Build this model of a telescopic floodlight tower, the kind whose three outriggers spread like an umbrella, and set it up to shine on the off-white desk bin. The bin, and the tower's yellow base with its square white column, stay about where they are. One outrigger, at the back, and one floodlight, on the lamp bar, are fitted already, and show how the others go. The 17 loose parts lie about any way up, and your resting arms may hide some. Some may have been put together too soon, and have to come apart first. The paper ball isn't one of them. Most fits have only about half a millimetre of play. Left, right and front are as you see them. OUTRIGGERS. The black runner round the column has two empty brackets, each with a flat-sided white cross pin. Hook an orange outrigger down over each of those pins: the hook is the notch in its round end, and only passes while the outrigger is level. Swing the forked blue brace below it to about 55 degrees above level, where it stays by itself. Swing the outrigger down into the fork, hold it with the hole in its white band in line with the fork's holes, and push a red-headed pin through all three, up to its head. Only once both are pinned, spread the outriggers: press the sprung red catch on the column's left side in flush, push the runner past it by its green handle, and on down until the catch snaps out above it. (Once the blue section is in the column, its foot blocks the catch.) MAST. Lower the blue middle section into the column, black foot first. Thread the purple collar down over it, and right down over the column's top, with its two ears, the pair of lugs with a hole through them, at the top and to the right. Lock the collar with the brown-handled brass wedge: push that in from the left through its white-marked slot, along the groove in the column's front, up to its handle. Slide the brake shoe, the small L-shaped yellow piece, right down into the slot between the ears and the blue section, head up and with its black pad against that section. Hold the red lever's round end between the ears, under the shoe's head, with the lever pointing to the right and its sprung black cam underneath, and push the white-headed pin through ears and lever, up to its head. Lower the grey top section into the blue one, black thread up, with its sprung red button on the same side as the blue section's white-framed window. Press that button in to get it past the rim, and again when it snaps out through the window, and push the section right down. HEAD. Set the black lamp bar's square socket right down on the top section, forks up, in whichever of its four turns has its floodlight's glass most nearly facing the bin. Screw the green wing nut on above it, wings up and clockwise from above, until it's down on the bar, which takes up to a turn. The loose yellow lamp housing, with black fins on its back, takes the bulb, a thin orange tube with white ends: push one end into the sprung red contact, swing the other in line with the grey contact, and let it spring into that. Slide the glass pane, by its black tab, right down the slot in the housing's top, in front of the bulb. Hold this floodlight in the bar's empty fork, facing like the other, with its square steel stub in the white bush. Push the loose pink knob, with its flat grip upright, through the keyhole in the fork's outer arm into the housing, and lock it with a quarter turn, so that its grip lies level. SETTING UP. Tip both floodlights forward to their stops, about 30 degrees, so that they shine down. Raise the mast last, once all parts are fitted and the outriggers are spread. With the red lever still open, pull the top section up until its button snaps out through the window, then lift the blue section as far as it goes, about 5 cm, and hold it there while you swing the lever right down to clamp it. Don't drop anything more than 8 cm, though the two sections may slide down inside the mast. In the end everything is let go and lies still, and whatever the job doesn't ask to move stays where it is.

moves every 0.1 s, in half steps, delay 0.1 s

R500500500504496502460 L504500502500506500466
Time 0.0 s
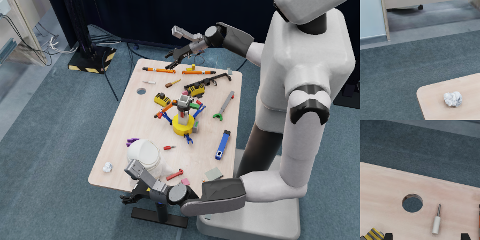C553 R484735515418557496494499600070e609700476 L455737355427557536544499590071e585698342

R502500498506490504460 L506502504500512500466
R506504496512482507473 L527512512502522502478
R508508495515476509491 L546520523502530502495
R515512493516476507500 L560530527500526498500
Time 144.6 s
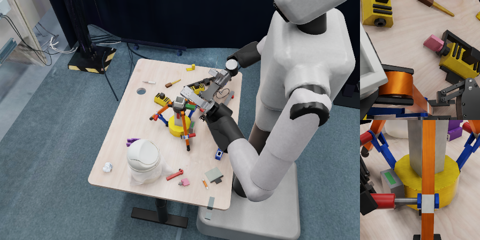C553 R524767470436535431427502568012e618685506 L530759458490578561560455566015e561696342

L489498509
L487498511
L485498513
R502498496 L500500500
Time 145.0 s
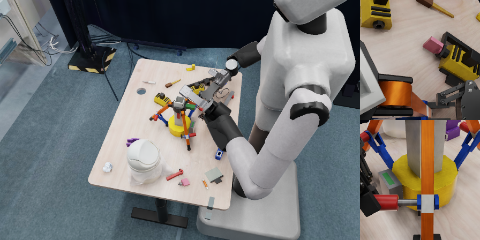C553 R523768471436536432428502569012e618685506 L529759460491578561560455566015e560696343

R504498494 L500500500500500500490
R505500492
R502500494
R502498494
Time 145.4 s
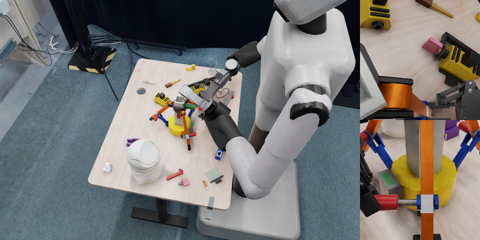C553 R523768471436536432428502569012e618685506 L529759460491578561560455566015e560696344

R504498494
R504500494 L496500504
R502500494 L494500506
R502498494 L492500505
R505498492 L491500507
R505498492 L500500500
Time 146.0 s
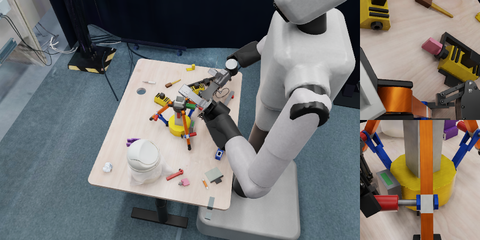C553 R523768472435536433428501570012e618685506 L529760460492579561560455566015e559697344

R505498490 L500500500
R505498490
R505498492
R505498492
R502498494
R502498494
R501500492
R501502492 L500502500
R501502492 L500502498
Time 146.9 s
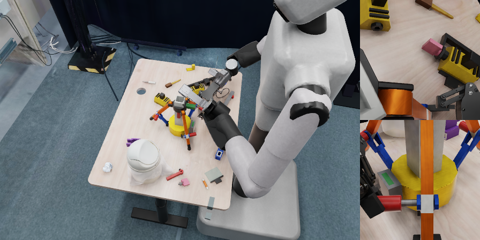C553 R523768471436536432428502569012e618685506 L529760460491578561560455566015e559697344

R500500496 L502502498
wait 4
L498500502
L496500504
L494500506
L493500508
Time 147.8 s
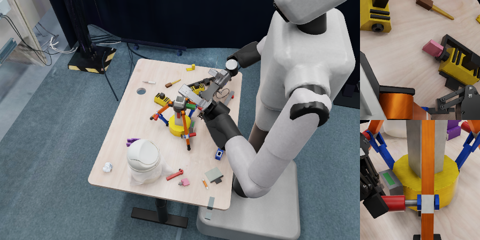C553 R523768471436536432428502569012e618685506 L528760461491578561560455566015e559697345

L493500508
L493500508
L493500508
L500500500
